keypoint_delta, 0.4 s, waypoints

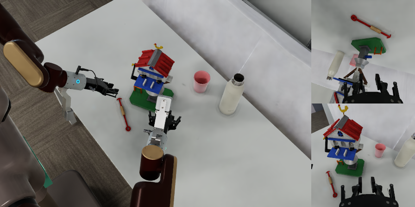R 33 993 518, 18 49 86, 98 0 -20, 22. L -157 1041 647, 67 69 27, -58 27 77, 31. Camera 1218, 0 87 49, 100 0 0

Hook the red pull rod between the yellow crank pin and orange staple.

R500500500495500501504500499 L522533465421530515458531545
